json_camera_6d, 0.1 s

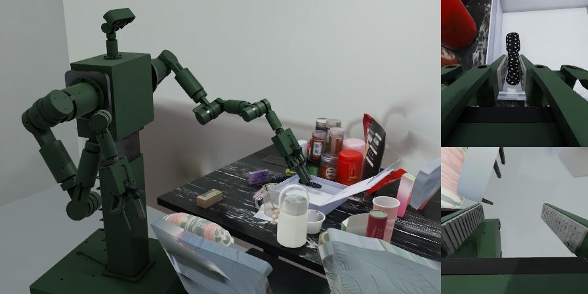R -267 246 1523, 29 93 22, -36 32 -88, 85. L 349 129 1970, 49 87 -2, -64 34 -69, 18. Camera 854, 0 -94 -34
{"right": {"position": [-0.267, 0.246, 1.523], "rotation": [0.887, -0.175, -0.427, -0.361, 0.315, -0.878], "gripper": 0.085}, "left": {"position": [0.349, 0.129, 1.970], "rotation": [0.594, -0.346, -0.727, -0.641, 0.342, -0.687], "gripper": 0.018}}

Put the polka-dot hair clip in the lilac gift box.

{"right": {"position": [-0.267, 0.246, 1.523], "rotation": [0.887, -0.175, -0.427, -0.361, 0.315, -0.878], "gripper": 0.085}, "left": {"position": [0.349, 0.141, 1.974], "rotation": [0.597, -0.344, -0.725, -0.640, 0.341, -0.688], "gripper": 0.012}}
